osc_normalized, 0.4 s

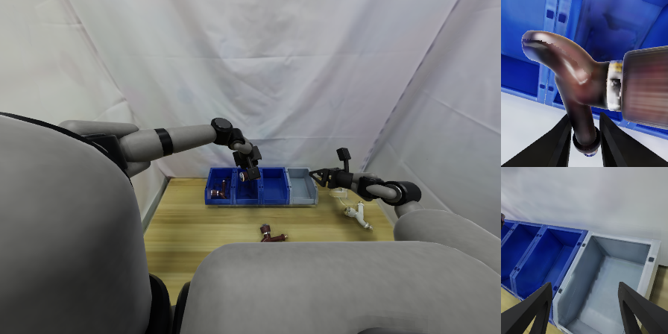R 462 -206 162, 67 58 -46, 42 -81 -41, 56. L 514 65 146, 18 -8 -98, -25 96 -13, 23. Base. Camera 66 58 617, 69 0 -72, -1 -100 -1

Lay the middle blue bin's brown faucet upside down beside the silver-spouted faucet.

[0.015, 0.128, 0.073, 0.372, 0.012, 0.279, -0.28, 0.007, -0.135, 0.084, -0.433, 0.094, 0.119, 1.00, 0.000, 0.000, 0.000]
